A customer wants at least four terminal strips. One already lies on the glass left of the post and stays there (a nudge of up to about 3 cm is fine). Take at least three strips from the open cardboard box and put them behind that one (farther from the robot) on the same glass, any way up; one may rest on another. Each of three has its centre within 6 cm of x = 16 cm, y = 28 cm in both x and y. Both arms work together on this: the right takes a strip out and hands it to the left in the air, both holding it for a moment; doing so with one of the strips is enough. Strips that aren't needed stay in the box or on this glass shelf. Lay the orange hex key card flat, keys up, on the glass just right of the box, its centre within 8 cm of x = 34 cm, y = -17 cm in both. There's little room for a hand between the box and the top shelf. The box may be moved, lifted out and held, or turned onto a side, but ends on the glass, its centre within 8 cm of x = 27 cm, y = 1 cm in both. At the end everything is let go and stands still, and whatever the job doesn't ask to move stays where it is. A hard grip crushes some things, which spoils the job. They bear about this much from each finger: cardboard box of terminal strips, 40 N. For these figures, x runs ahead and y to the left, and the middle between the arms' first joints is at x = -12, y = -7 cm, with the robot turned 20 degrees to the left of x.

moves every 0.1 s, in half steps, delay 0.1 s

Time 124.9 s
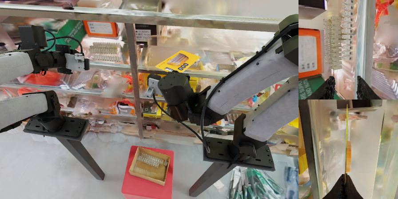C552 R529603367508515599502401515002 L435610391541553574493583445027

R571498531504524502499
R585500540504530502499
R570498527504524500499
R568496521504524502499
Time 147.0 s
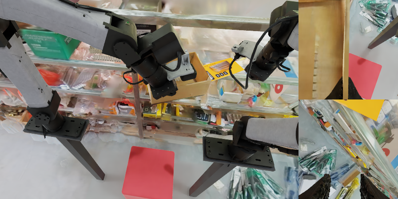C552 R595603359524589539567456559035 L522604339552584517523505403003

L511492597506490498500
L514498607504488498500
L518500601504490498500
L519498597502490496500
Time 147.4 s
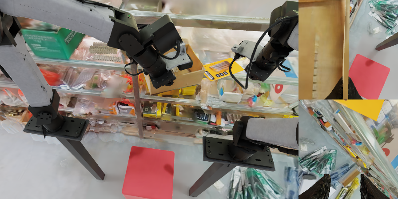C552 R595603359524589539567456559035 L521606354548585522531507405003

L519498595504494496500
L519498589504496494500
L520500579504500494500
L520496557504502494500
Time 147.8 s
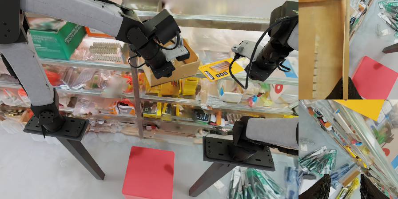C552 R595603359524589539567456559035 L521609367546585524536507407003

L520494547504502494500
L517492543
L515492545502500496500
L513492545
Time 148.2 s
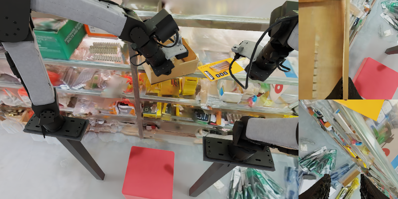C552 R595603359524589539567456559035 L522611371547585524535507407003

L513492541
L511492537
L511494535
L511494537
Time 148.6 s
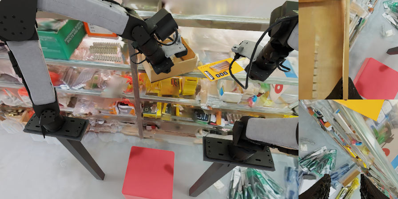C552 R595603359524589539567456559035 L521613374546585524536507407003

L513492535
L512488529
L514486525
L514484523
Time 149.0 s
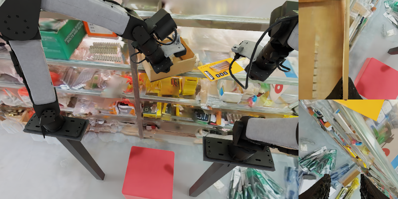C552 R595603359524589539567456559035 L521614376546585524536507407003

L514484521
L514484521
L509488519
L505494512
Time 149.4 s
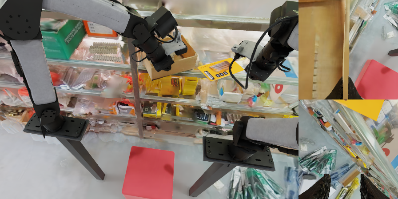C552 R595603359524589539567456559035 L523612378548584525536507407003

hold
hold
hold
hold
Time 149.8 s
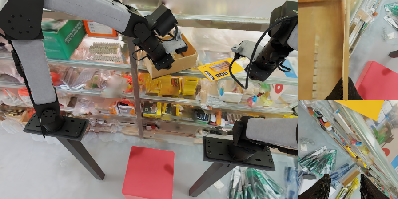C552 R595603359524589539567456559035 L523612379548584525535507407003

hold
L500504500
L500512500
L500516500
L498520498
L496526496
L494528496
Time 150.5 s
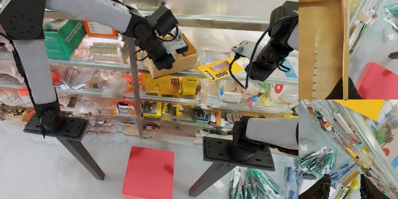C552 R595603359524589539567456559035 L524612379549583525536507407003

L490536495
L487542493496498506500
L485542491496498506500
L485540491496498506500
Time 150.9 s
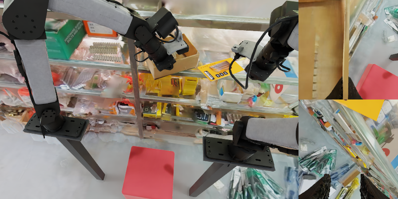C552 R595603359524589539567456559035 L525614380550583526536507407003

L485540491498498506500
L485538493
L485542491
L500500500500500500500
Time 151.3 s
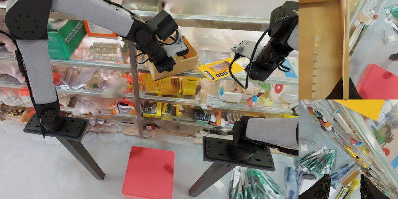C552 R595603359524589539567456559035 L525615380550583526536507407003

hold
hold
hold
L493500515513498507540
L490498529525498512540
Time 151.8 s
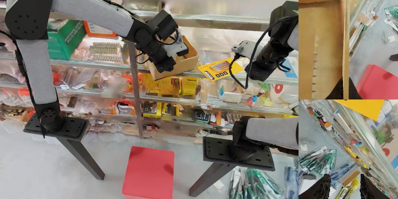C552 R595603359524589539567456559035 L526615380551582526535508407022

L483500537535498517526
L475506540540496523507
L469510544542496525500
L466512549540496527500
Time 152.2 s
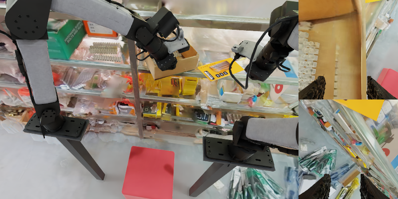C552 R595603359524589539567456559035 L525612387547578541535526410048

L462518549538494527500
L455526548534492529500
L460532531524492524500
L463534517516492521500
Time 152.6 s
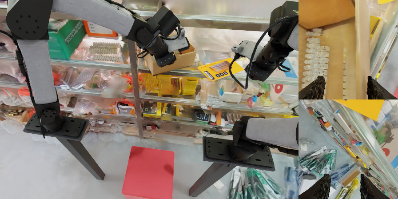C552 R595603359524589539567456559035 L524610393543573553532543415048

L449522490507492519500
L437510465502492522500
L426492443500490520500
L419470432499490518500
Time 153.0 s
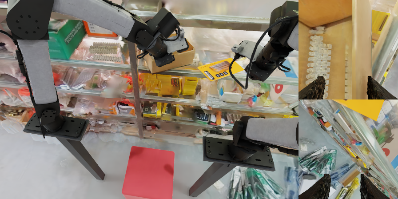C552 R595603359524589539567456559035 L521610393539573556531547417048

L423454412499490514500
L424454401497490512500
L428462395497492510500
L428470395495492510500
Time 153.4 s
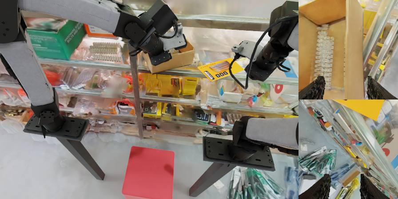C552 R595603359524589539567456559035 L517597380541571557530549418048

L434492427495490512500
L441510460495488514500
L445526486497486514500
L451526494497488514500
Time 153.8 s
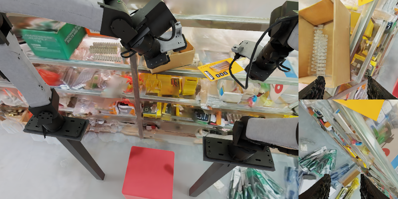C552 R595603359524589539567456559035 L515593371541571556530548417048

L455524493499490512500
L457524493499490512500
L461518493499492510500
L474508496498494506500
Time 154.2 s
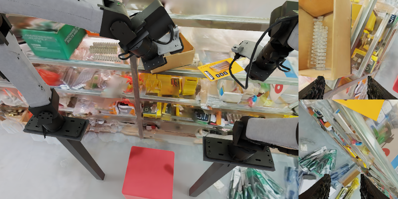C552 R595603359524589539567456559035 L511596371536574557531549418048

L488500495
L496500496
L500502496
L502502496
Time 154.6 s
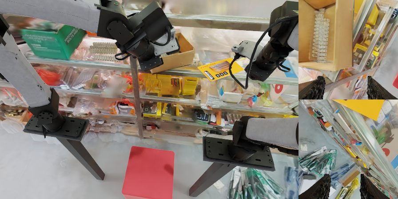C552 R595603359524589539567456559035 L509595371534574558532549419048

L504502498
hold
hold
hold
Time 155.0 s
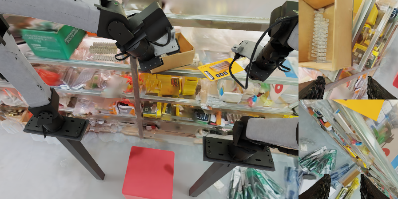C552 R595603359524589539567456559035 L509595371534574558532549419048

hold
hold
hold
hold
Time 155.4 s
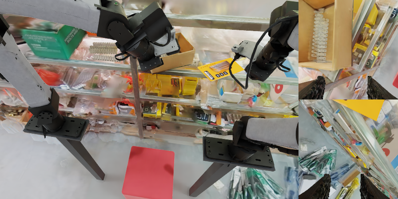C552 R595603359524589539567456559035 L509595371534574558532549419048

hold
hold
hold
hold
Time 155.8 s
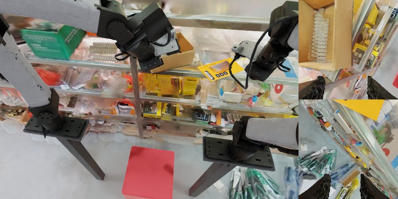C552 R595603359524589539567456559035 L509595371534574558532549419048

hold
hold
hold
hold
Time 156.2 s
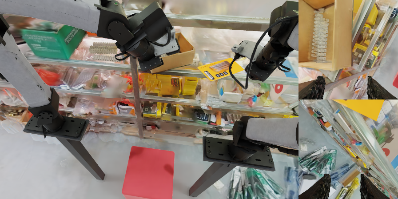C552 R595603359524589539567456559035 L509595371534574558532549419048

done
